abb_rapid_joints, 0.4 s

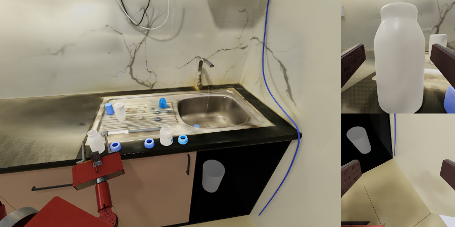R joints 79 -103 -67 -121 13 63 -30, 415 -361 -113, 74 -2 -67, -1 -100 2, 94. L joints -80 -70 145 -105 99 106 -94, 428 502 62, 66 71 24, 73 -68 0, 79. Torso joints 589. Base. Head 23 34. Camera 101 21 529, 76 33 -56, 39 -92 -1
T_ROB_R: MoveAbsJ [79.4,-103.2,-67.1,-121.0,13.0,62.8,-29.7], vmax, fine, tool0;
T_ROB_R: g_MoveTo 94.0;
T_ROB_L: MoveAbsJ [-79.7,-69.6,145.3,-104.9,99.5,105.9,-94.0], vmax, fine, tool0;
T_ROB_L: g_MoveTo 78.9;
Set_torso [589.1];
Set_base [0.0,0.0,0.0];
Set_head [22.8,34.3];

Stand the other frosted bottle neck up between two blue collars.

T_ROB_L: MoveAbsJ [-82.0,-71.3,150.1,-118.6,105.6,106.6,-77.3], vmax, fine, tool0;
T_ROB_L: g_MoveTo 94.0;
Set_base [-0.1,0.0,0.0];
